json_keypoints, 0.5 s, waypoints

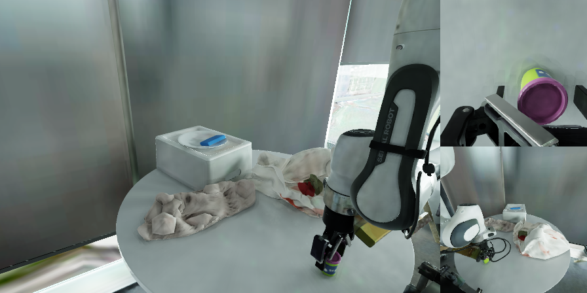R 364 32 36, 0 0 -100, -11 99 0, 74. Camera 69 507 529, 83 -43 -36, -45 -89 2
{"arm": {"points": [363.4, 32.4, 156.0, 369.1, -14.7, 36.1, 358.7, 78.9, 35.9]}}

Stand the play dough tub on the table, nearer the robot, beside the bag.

{"arm": {"points": [362.2, 32.2, 210.7, 368.6, -19.7, 90.9, 357.1, 83.4, 90.6]}}
